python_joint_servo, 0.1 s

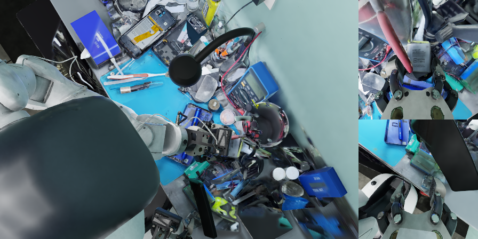R joints -92 -17 6 -133 -63 54 -3, 150 -156 37, 71 35 -61, 52 -85 12, 65. L joints 73 -73 -30 -105 85 16 -47, 356 -58 47, 63 -44 -64, -68 -71 -18, 69. Camera 190 -96 1269, 9 13 -99, 82 -58 0
right.servo_j([-1.601, -0.293, 0.110, -2.317, -1.102, 0.939, -0.054])
right.gripper.move(0.065)
left.servo_j([1.270, -1.274, -0.527, -1.835, 1.489, 0.283, -0.815])
left.gripper.move(0.069)

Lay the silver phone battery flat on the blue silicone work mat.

right.gripper.move(0.066)
left.servo_j([1.270, -1.275, -0.525, -1.834, 1.492, 0.284, -0.815])
left.gripper.move(0.050)
